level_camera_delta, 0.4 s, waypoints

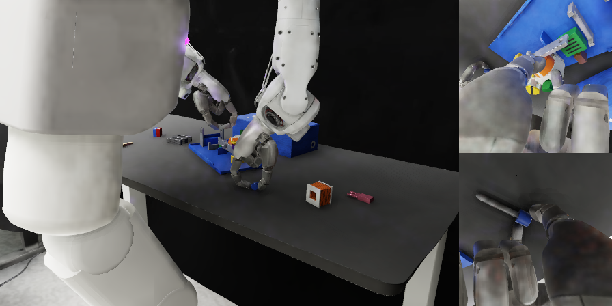R 59 337 826, 18 98 1, 75 -13 -65, 24, tips -41 -83 195, -38 -113 194, -19 -80 97, 0 -82 92, 20 -87 81. L -23 260 1079, 7 98 -18, 91 1 42, 15, tips -40 88 193, -38 109 193, -17 78 100, 1 80 93, 21 82 84. Camera 347, 0 30 95, 100 0 0

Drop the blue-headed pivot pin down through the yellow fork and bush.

R500502500500500500476t503495497i502505498m500500500l500500500 L500500500500500500502t500501500i500499500r500500500
